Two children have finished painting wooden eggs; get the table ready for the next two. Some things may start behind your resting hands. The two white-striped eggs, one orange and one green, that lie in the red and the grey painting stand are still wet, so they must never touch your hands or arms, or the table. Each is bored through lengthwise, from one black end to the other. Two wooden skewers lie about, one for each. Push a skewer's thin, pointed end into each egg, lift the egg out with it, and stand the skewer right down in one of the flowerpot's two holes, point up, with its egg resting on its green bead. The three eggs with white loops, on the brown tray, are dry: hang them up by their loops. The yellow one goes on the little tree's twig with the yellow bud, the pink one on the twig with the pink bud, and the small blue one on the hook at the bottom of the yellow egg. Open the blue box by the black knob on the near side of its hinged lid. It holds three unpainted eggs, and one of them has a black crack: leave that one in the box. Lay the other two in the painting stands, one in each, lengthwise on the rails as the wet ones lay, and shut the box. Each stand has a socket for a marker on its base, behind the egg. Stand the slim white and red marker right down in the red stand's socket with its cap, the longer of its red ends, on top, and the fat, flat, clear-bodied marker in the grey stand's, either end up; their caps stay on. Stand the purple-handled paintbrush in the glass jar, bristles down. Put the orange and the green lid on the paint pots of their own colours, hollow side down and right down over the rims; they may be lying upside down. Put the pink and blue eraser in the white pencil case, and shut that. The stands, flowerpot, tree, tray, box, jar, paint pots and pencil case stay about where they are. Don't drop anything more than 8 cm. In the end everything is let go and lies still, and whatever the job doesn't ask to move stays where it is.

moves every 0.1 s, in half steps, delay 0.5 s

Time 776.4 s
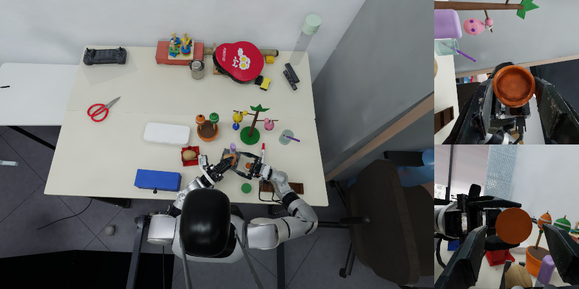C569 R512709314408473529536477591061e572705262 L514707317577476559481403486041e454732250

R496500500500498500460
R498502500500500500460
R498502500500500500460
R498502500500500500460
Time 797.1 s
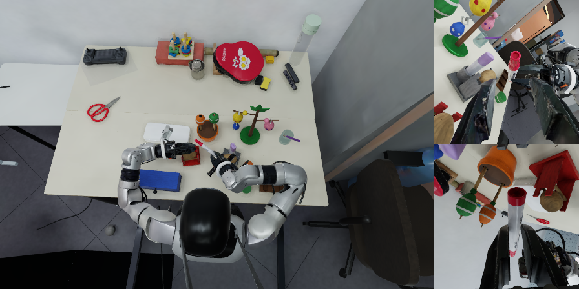C569 R494710324460556572437540434013e558679292 L479703326599506515514421441037e423706279

L514500501
L526500502
L532498502
L528496500
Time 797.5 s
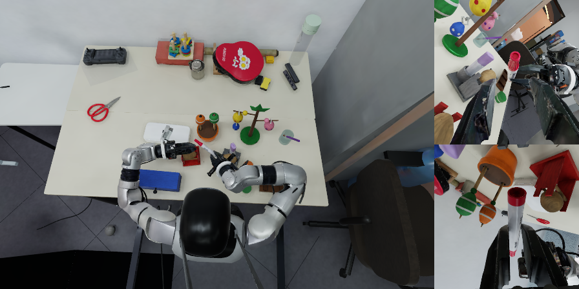C569 R494710325460556573437541434013e558680292 L479703326599506515514421441037e424706279

L522498500
L516498499
L516498499500502498500
L518498499
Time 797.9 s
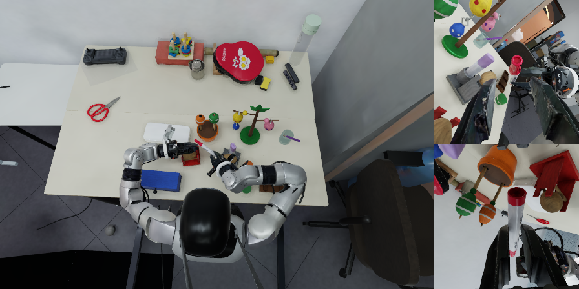C569 R494710325460556573437541434013e558680292 L483704326599506516515421441037e425707280

L518498499
L514498499
L512498499
L508498497500502500464
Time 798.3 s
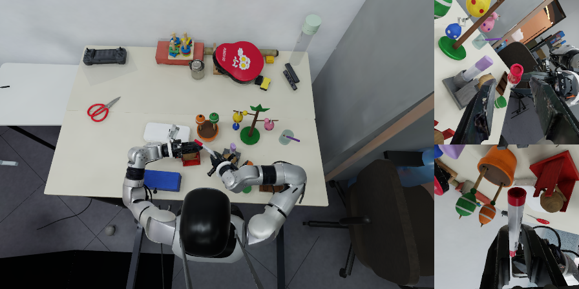C569 R494710325460556573437541434013e558680292 L485704327599506516515421441037e426708281

L504498498500502500464
L502498498500502500478
L502498496500502498488
L502498496500502498488
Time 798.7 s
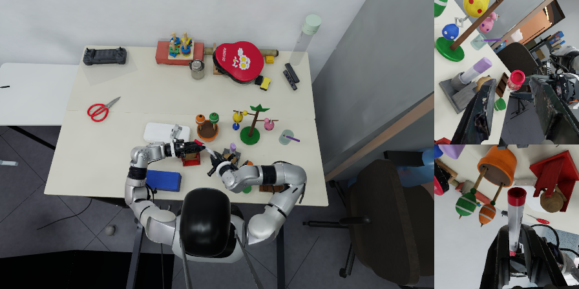C569 R494710325460556573437541434013e558680292 L488704327599506516514420441037e428709282

L502498496500502498488
L502498496
L502498496
hold
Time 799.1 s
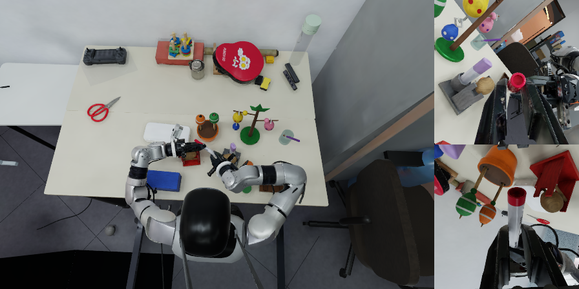C569 R494710325460556573437541434013e558680292 L488704327599506516514421441013e428709282

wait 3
R500500500500500500524
R500500500500500500524
R500500502500502500519
R502500502 L497506508500496504490
R502498502 L497506508
L496504506
L498504506
R507490489
R512482477
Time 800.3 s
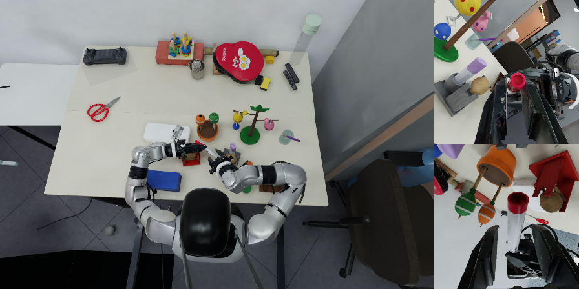C569 R493710324460556573438541434036e558680293 L489702326599504513511420441013e428709282

R514476469 L495502508509498513490
R512476465 L491504515518498527490
R527484480486504507500 L489508519525496536490
R544492493475512516500 L489512519523498538490
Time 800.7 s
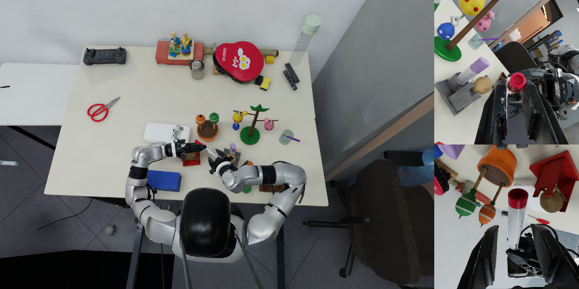C569 R494710324460556573437541434036e558679292 L489703327599505514513420441013e428709282

R554498500467516520500 L487514521523496538490
R554500502465518521500 L486516525521494541490
R554498502465518521500 L484516525521494541490
R556498504465520521500 L482516527521494541490
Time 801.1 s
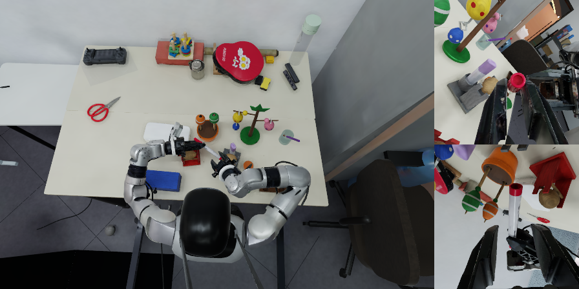C569 R497706320461556573436541435036e561677290 L487703329598513517521426436013e427706283

R562498504467522518500 L478518528521494541490
R566500503467522518500 L478518526521494541490
R572500503467522520500 L472518524523494542490
R576500502467524520500 L467518520523496542490
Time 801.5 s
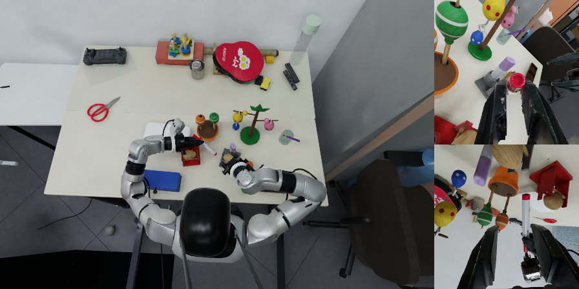C569 R507706320462564567426522437036e569674280 L486705333592532522538443427013e426701286

R580498502469524520500 L463518515521498543490
R576500500469522520500 L463516509519500539490
R558500500477516516500 L470512506514500529490
R552500500483512513500 L472512500510500523490
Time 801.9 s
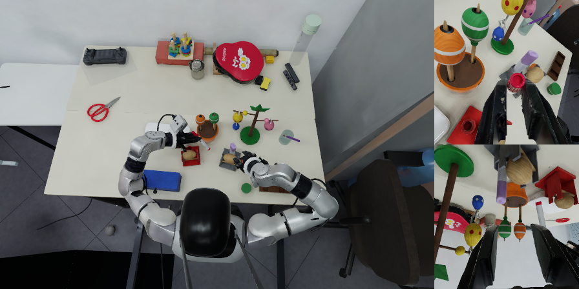C569 R520707321464573559416503446036e574671269 L483707337582549530551463422013e426696288

R550500500485512511500 L476508498508502522490
R552500502487512509500 L474506496508502522490
R544500501489510509500 L478506498505500518490
R536500499488508507500 L480504499505500514490
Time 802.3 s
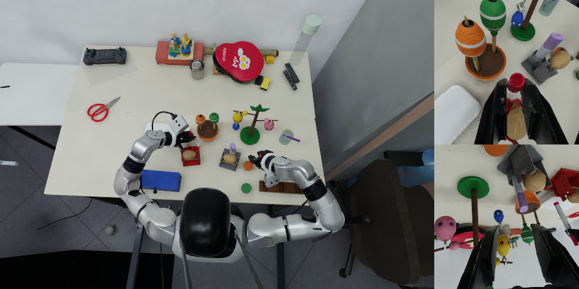C569 R534707322463579549410483460036e575669262 L477710339567564537557487419013e424691287

R526500498492506505500 L486502501503498510490
R512500499496504502500 L490506505502498506490
R504500500 L494512504
L494514504
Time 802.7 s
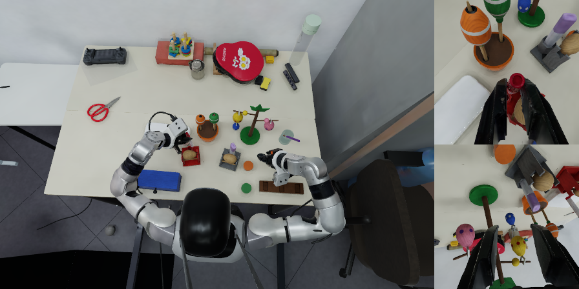C569 R541707322461580545409474467036e575669261 L473711337560570538557497418013e423689286

L496514504
L496514506
L496514506
L496508506
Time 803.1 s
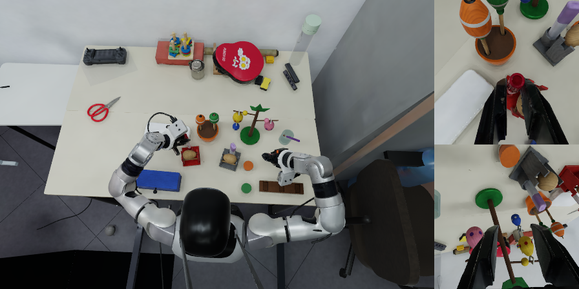C569 R544707322461581544409472470036e575669261 L472712337558572538556499417013e423689285

L496502506
L496500506
L496500506
L496500506
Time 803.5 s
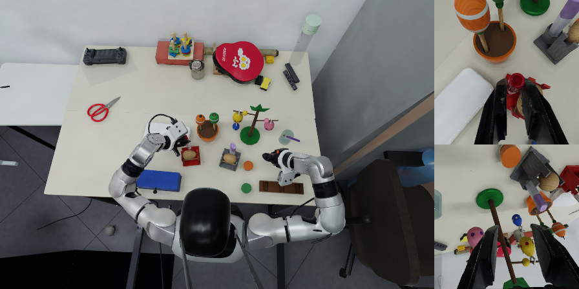C569 R545708322461581544409472470036e575669261 L472715337558572538556499417013e422690285

L496500504
L496500504
L496498504
L498498502
hold
